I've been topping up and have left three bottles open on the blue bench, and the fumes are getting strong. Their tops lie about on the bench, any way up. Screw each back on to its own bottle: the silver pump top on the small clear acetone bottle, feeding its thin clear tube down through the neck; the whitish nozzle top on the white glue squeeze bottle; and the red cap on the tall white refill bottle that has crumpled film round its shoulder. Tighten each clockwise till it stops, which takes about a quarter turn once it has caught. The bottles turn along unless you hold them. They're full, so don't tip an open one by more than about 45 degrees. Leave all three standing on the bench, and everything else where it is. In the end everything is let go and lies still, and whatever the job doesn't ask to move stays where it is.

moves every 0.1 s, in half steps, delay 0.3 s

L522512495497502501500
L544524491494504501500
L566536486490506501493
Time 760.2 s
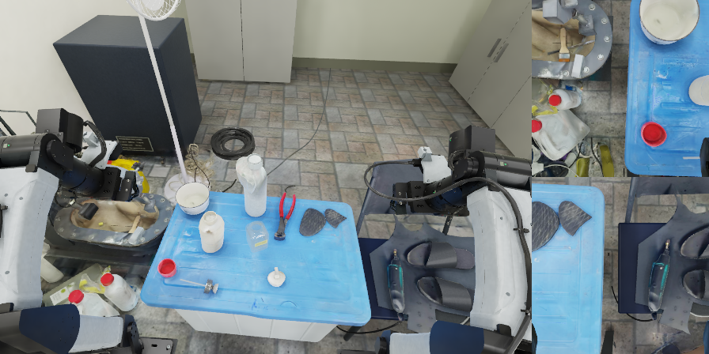C546 R591627356501589546600499501098 L415627358499588548600500500098

L571536482492504502493
L569534483492500502495
L542522487496494502500
L541522488496494502495
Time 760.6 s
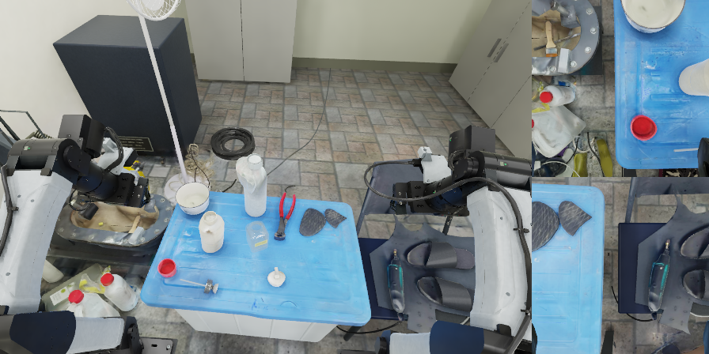C546 R591627356501589546600499501098 L424632357502590543600501494094

L548526488496494502495
L563534484493498503500
L549528487494498501500
L548528488493494503495
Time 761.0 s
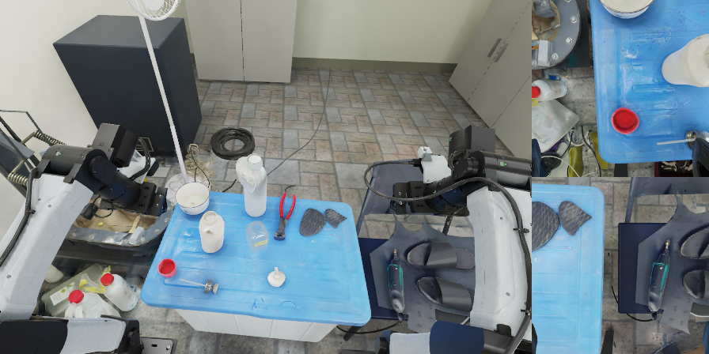C546 R591627356501589546600499501098 L434637355502592538600502491088

L554534490492496502495
L568544487488498504500
L550538489491496503500
L549536491491496503494
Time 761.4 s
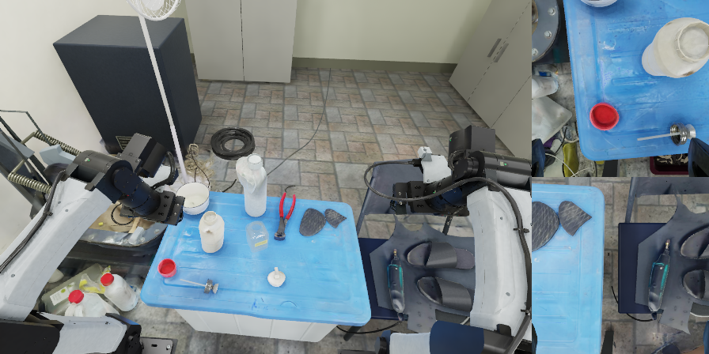C546 R591627356501589546600499501098 L444642352503594535599502487083

L553536489491496503494
L564542486490498505500
L553538489491498503500
L550538489491496503495
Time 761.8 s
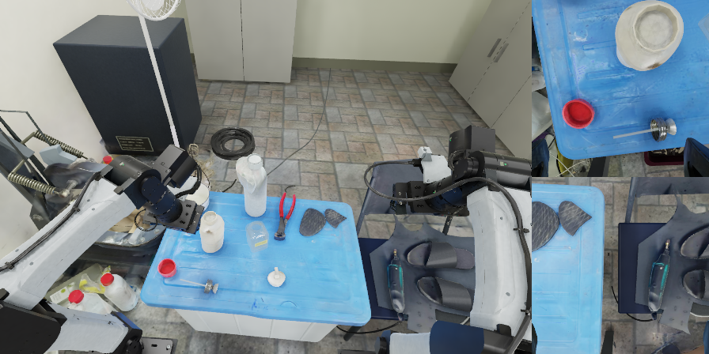C546 R591627356501589546600499501098 L454648350503595530599502483078

L553538489491498503495
L565544485490500505500
L554538487490500505500
L555534488491500503500
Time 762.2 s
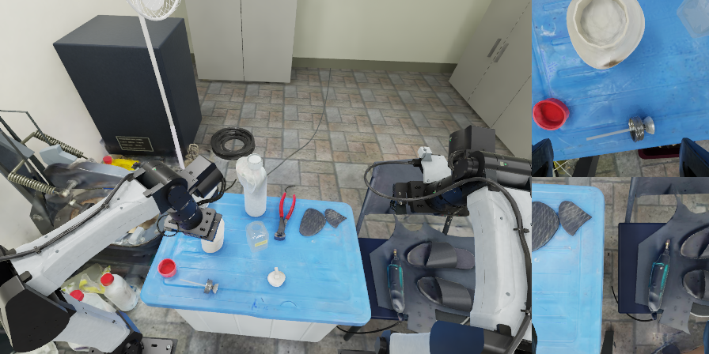C546 R591627356501589546600499501098 L465653348503597525598502480073

L558532488491500503500
L572536485489502502500
L561526487490502501500
L561526487491500499500
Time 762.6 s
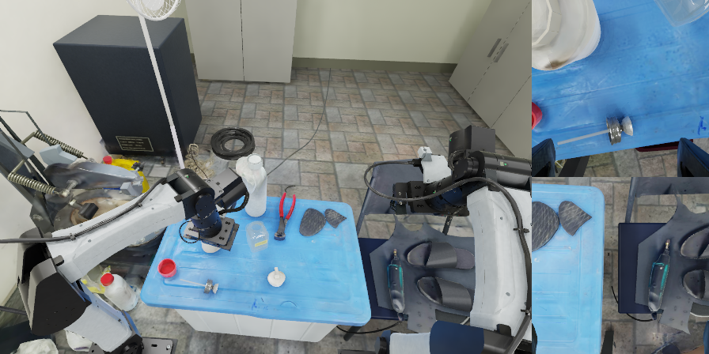C546 R591627356501589546600499501098 L474660345501598520597504477072

L564526486489500498500
L576532482487502501500
L564530482487502501500
L561530483487502501500
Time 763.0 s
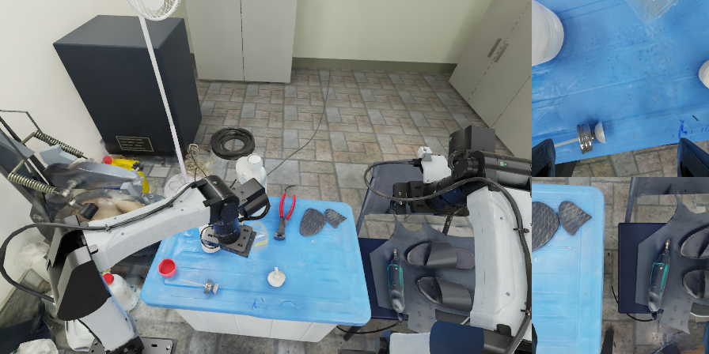C546 R591627356501589546600499501098 L484666344500599516596504474072

L561530480487502501500
L570532481487504501500
L559530479486504503500
L548528481486502503500
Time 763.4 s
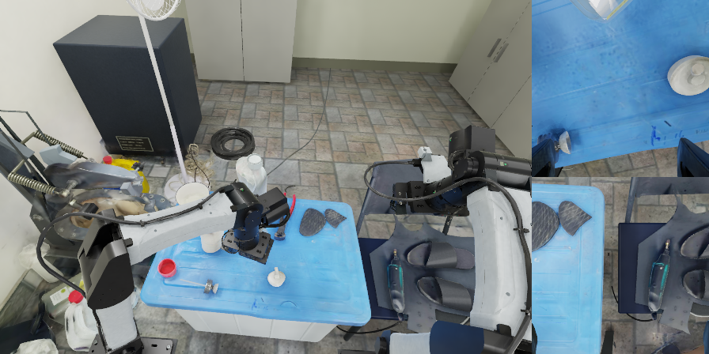C546 R591627356501589546600499501098 L496672342500599511596503471072

L540520483489500502500
L534518484489500502500
L529518481490500505500
L521516483490500505500
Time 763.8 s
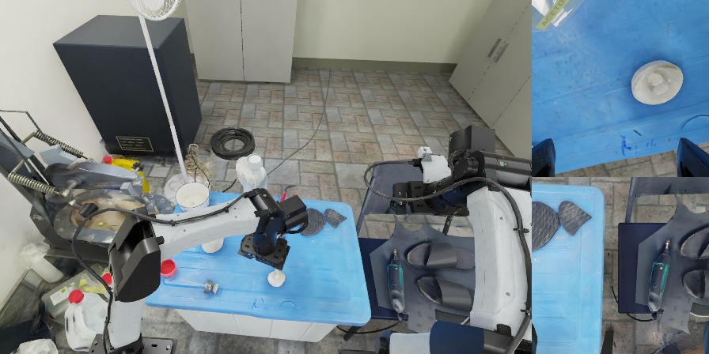C546 R591627356501589546600499501098 L506677340500600507595502468072

L514512483491500506500
L505510484491500506500
L505508484491500506500
L505510484490500508500
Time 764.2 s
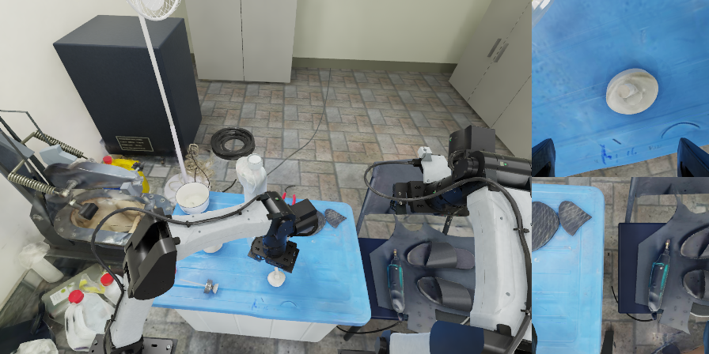C546 R591627356501589546600499501098 L512679340501600505594500466072

L506512483490500508500
L505512482490500508500
L498510482492500509500
L494506484493500507500
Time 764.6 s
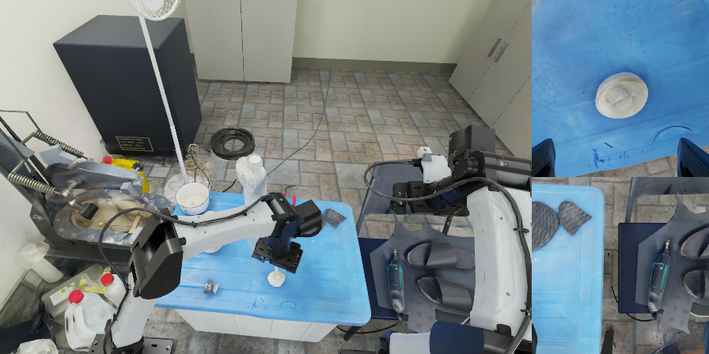C546 R591627356501589546600499501098 L514680340502600504594500466072

L490504486493498507500
L490502486493498507500
L490502486493498507500
L489502488493498507500
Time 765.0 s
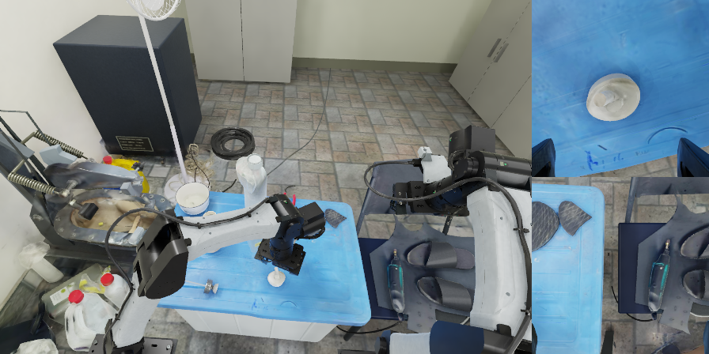C546 R591627356501589546600499501098 L516681339501600503594500465072

L490504489494500506500
L494504491497500505500
L496502495
L498502496
hold
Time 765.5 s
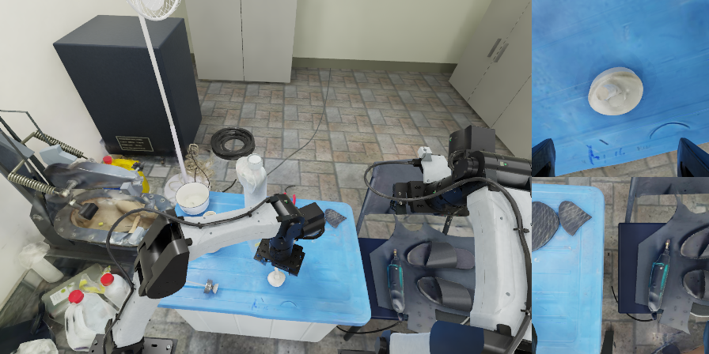C546 R591627356501589546600499501098 L515681338500600501594501466072

hold
hold
L501520503
L499540502
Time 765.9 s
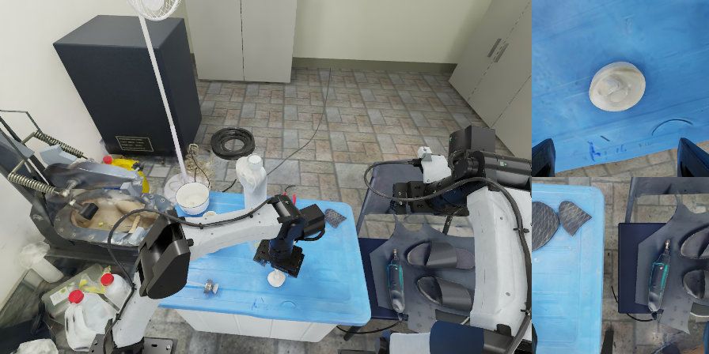C546 R591627356501589546600499501098 L514682337498600500594502466072

L499570502
L499588504
L507582507
L511574509
L512550510503500492500
L511534509502500494500
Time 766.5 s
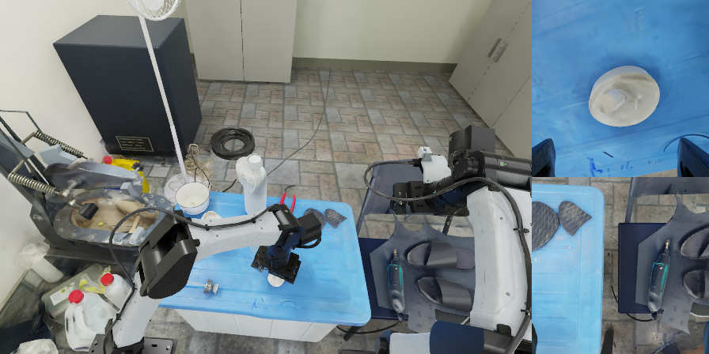C546 R591627356501589546600499501098 L512691336496600499594504466072

L509520508
L506514506
L502512504
L501510503
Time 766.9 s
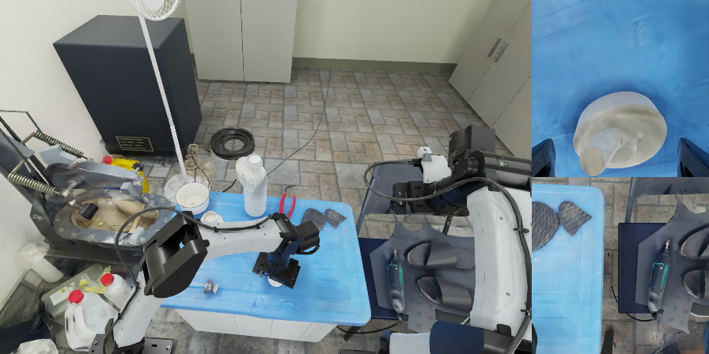C546 R591627356501589546600499501098 L513698336497600500594503466072

L501508503
L499508502
L499508502501500498460
L497508501500500500460
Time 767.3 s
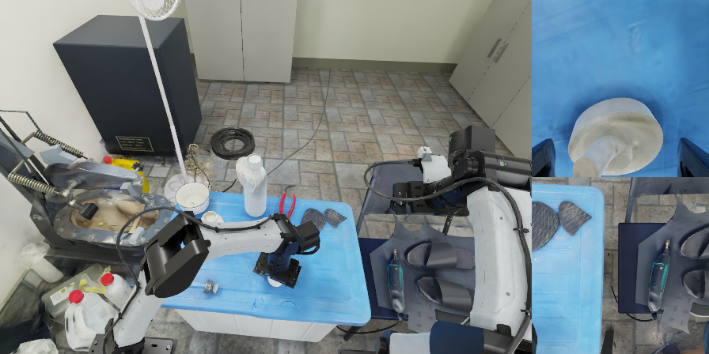C546 R591627356501589546600499501098 L514699337498600500594502466072

L497504501500500500460
L500500500500502500460
L500500500500502500460
L500500500500500500460
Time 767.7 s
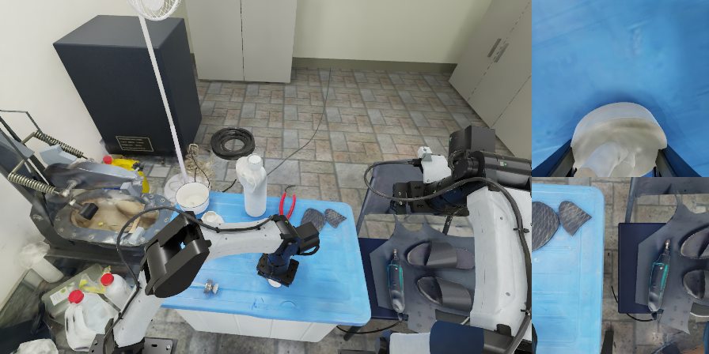C546 R591627356501589546600499501098 L514700337498600500594502466044

R497502501
R496502499
R474512500506496502500 L500484500
R453520498511492502500 L500470500
R431526496518488505500 L496452502500498500490
R423518500524490506500 L494432506501494498490
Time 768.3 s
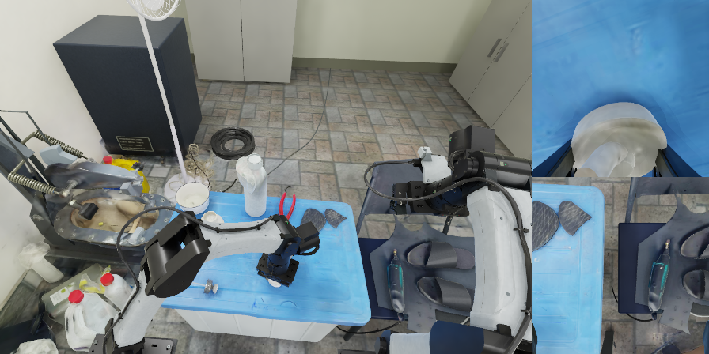C546 R591628356501589546600499501098 L514700337498600500594502466044

R420516505529492507500 L491420506501490498490
R447504511524498506500 L490430505501490498490
R448504514524500506500 L479424510502484497490
R442506512526498507500 L472418513503476495490
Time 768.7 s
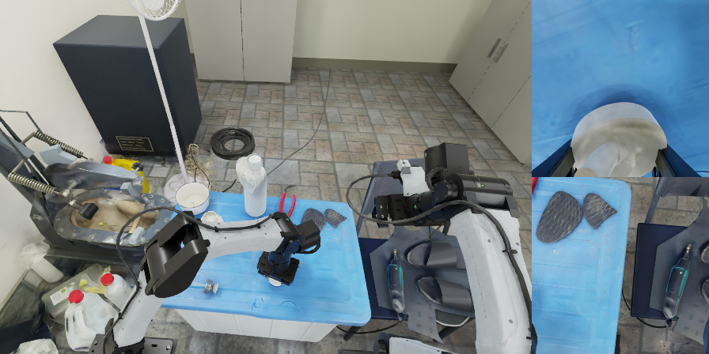C546 R579634353494587549599501511098 L514697337497600500594502466044

R423516505528492509500 L466410519503470495490
R441506507525496509500 L473418516504474493490
R443498511527500510500 L470422516504472493490
R437498512530500510500 L467426514503468495490
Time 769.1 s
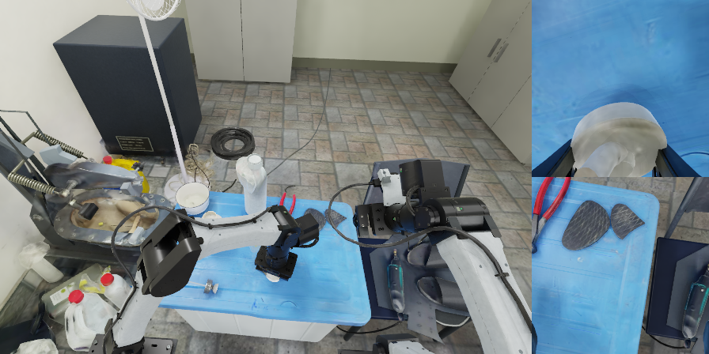C546 R568638352488582556598502518098 L511692338497600499596503472044

R421508504530494510500 L460424517503464495490
R442502505527500510500 L466430516503468495490
R443496511528502511500 L466430516503468495490
R437494512530500512500 L464428515504466493490
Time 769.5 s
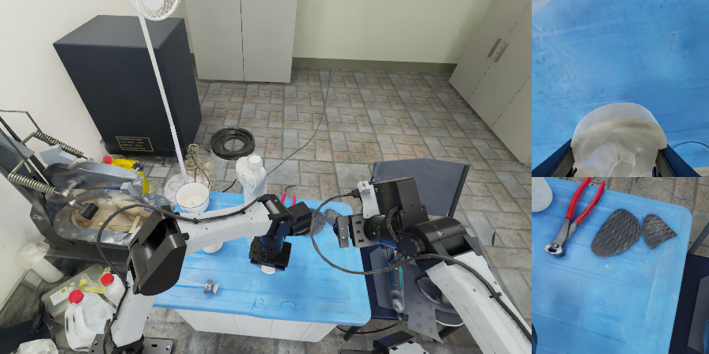C546 R556642350481576562597503526098 L508685341498600499599502484044

R421500504532496513500 L460426517504462493490
R441494507527500513500 L465430513504468493490
R441492510528502516500 L465432513503468495490
R436490514530502517500 L464434512503466495490
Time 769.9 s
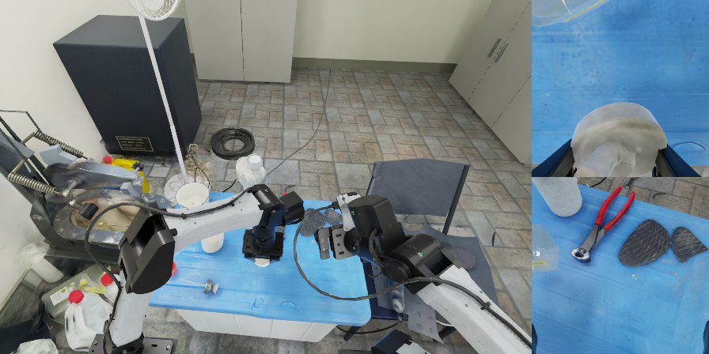C546 R545646348475570567594502533098 L503680344499600499600501499044

R420498505531496518500 L459432516503462495490
R437494509526498515500 L464436512503468495490
R436496514528500516500 L464434512504468493490
R431496515529500519500 L461434513504466493490
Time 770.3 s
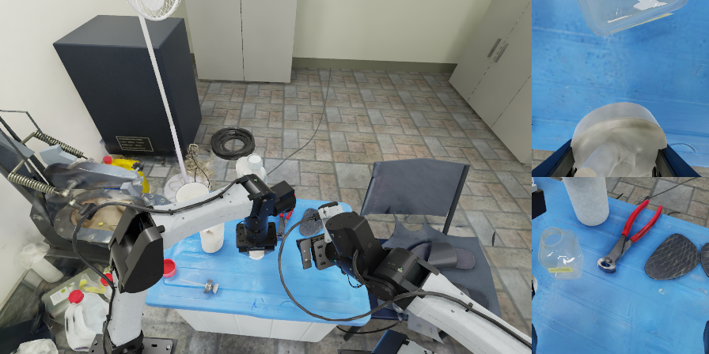C546 R534649346468562571592502540098 L499675346500600499599500513044

R417506510529496519500 L455432514506462494490
R440496511522500517500 L463440509505470496490
R440492516524500518500 L463440509505468496490
R434492517526498519500 L456440512505464496490
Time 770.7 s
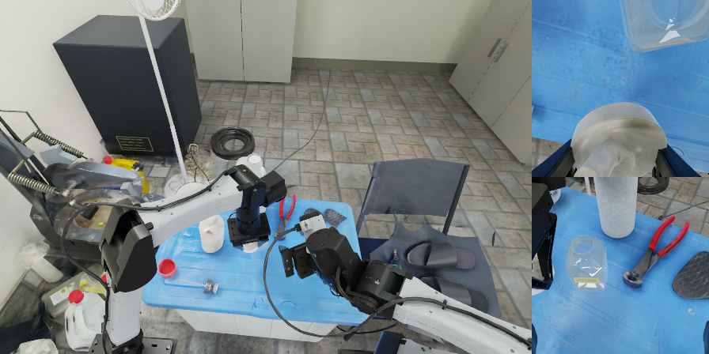C546 R523653345462555575589500546098 L494671349501600499596499528044

R427506513525494516500 L452440514505460496490
R422514514525492516500 L448436518506456494490
R420508517527492517500 L447436516506456494490
R425500516526494519500 L451440513506460494490
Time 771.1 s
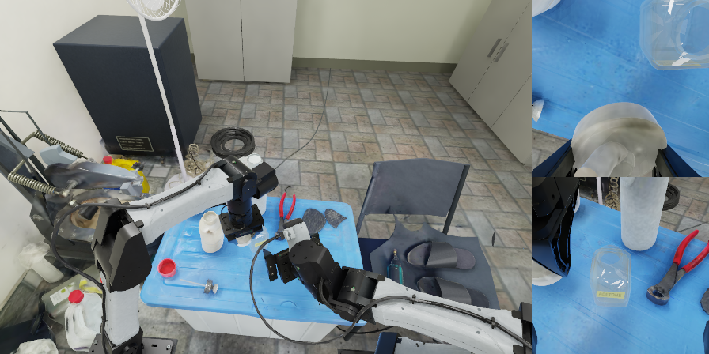C546 R513658345457548577587500549098 L489667352502600500591499542044

R425502516526494519500 L452444512505458496490
R424504518527494520500 L452444512505458496490
R429506518526494519500 L452446512505458496490
R429510518524492518500 L450448511505458496490
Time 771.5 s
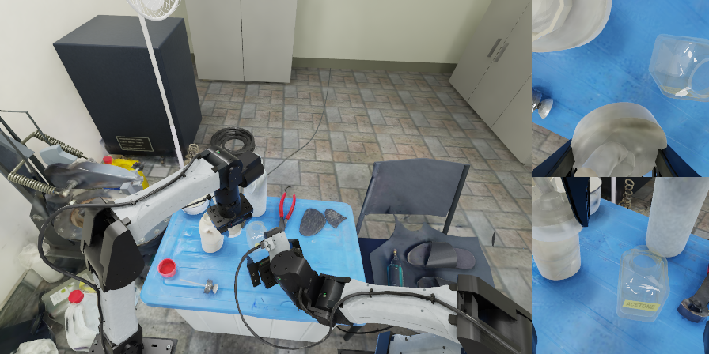C546 R502666346452542577584497554098 L483662356503600501581497559044

R428506520525492521500 L450448511506458494490
R423508519523490520500 L451450509506460494490
R435488515520492520500 L462454504505470496490
R435476512519492522500 L468456501505474496490
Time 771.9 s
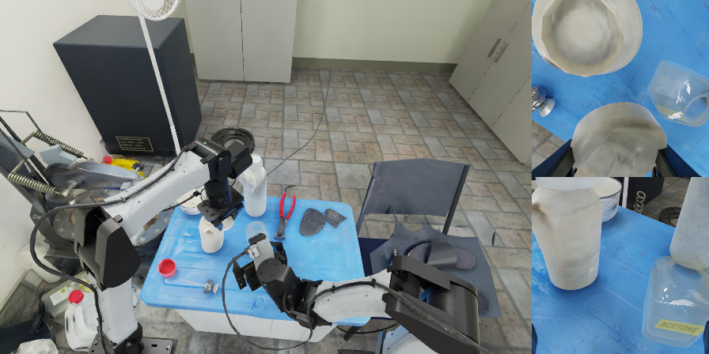C546 R492674349448535578582494557098 L477660360503600502568496573044

R439472510519492522500 L473458497505478496490
R441488510517492518500 L472460499505478496490
R451498506513492513500 L473460497505480496490
R459492504511492512500 L476460496505482496490
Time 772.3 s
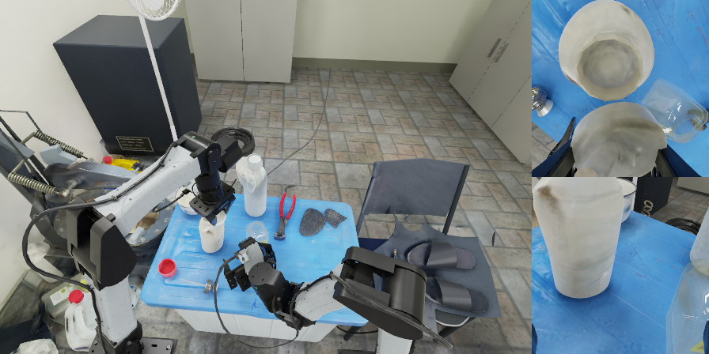C546 R484680351445528579581493559098 L472657362504600503557495582044

R463484502510492514500 L480460494505486496490
R466484502510494514500 L483462494505488496490
R470490502508494510500 L483462494507488497490
R471494500509496508500 L484464492506490499490
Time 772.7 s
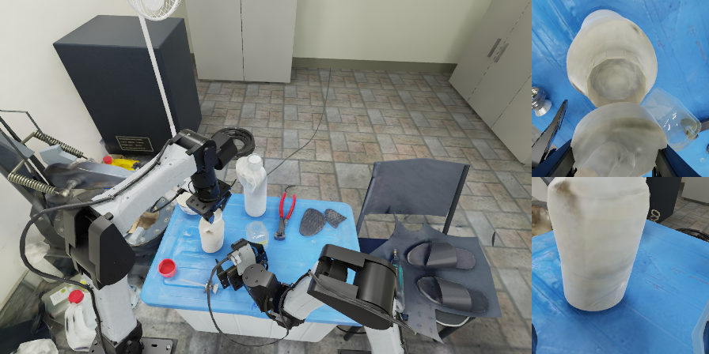C546 R479683353443525578579493560098 L470657364504600503551495586044

R471494500507496507500 L484462492507490497490
R473494501507496507500 L484462492505490496490
R478492497506496509500 L484464492507492497490
R483488496505496508500 L485464493506492499490
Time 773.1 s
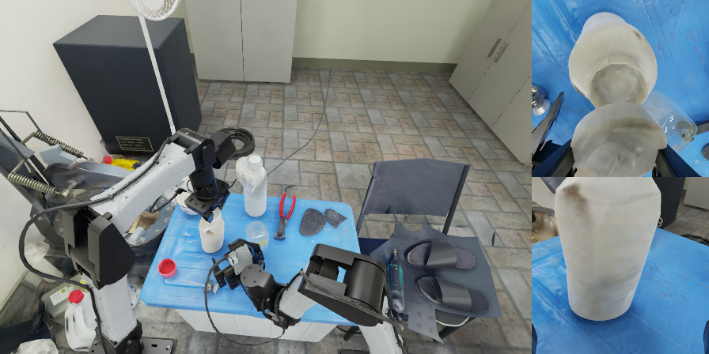C546 R476683354441521578579493561098 L469656364504600503548495588044

R486488496505496508500 L488466490506494499490
R486488496504496505500 L489466491506494499490
R486488496504496505500 L488468490506496499490
R488490497504496505500 L488470492506496499490
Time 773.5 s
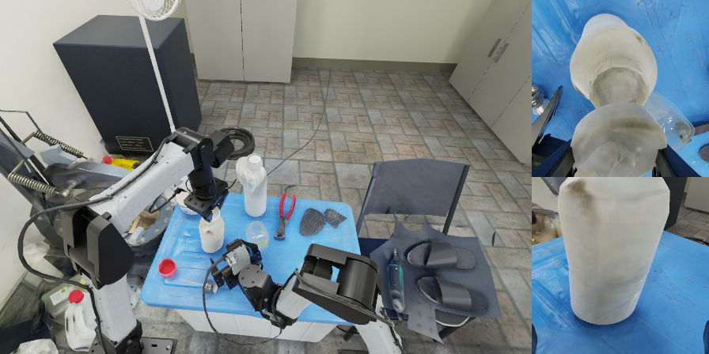C546 R475684354441520578579493561098 L468656364504600503546495589044

R492494497 L492480495
R497498498 L494492498
L496504502
L498506503
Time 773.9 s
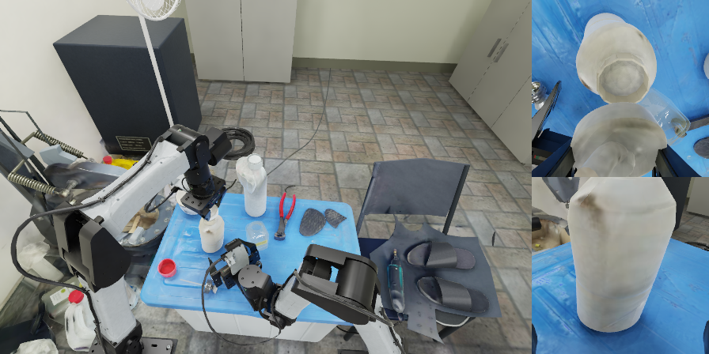C546 R473683354439517578578494562098 L467652363506600506545492589044

L498506503
L499506504
L501506503
L501506503
